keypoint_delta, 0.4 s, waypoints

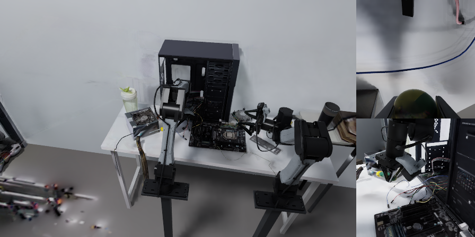R 320 772 858, -87 6 49, 49 2 87, 97. L -21 905 952, -24 96 -15, 44 -3 -90, 28. Camera 979, 0 67 74, 100 0 0

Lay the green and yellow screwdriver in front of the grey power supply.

R502504499498500491498499501 L474522486467497528495494479
